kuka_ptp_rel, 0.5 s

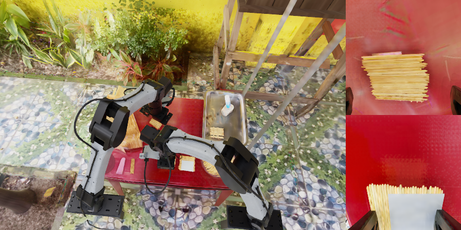R joints 62 123 93 -61 0 -28, 189 47 41, 0 -1 -100, 100 0 0, 53. L joints -26 130 103 -62 0 0, 395 117 31, 1 -1 -100, -44 -90 0, 94. Camera -94 17 919, 50 2 -86, 8 -100 2

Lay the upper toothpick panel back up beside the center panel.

R: PTP_REL {A1 -0.07, A2 0.93, A3 -1.44, A4 2.35, A5 0.00, A6 -0.07}
R: GRIP(49.2)
L: PTP_REL {A1 -0.05, A2 0.93, A3 -0.48, A4 0.87, A5 -0.04, A6 -0.17}
L: GRIP(94.6)
